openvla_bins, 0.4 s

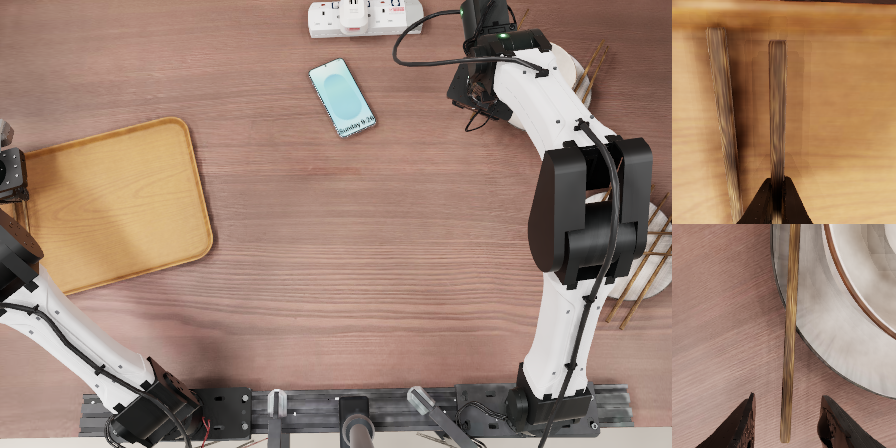R 237 -202 932, 16 0 99, 89 43 -15, 27. L -516 -48 931, 5 30 95, 96 -28 4, 5. Camera 889, -1 -30 -95

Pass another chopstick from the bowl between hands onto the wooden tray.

129 130 135 127 128 128 75 128 129 129 128 128 128 0
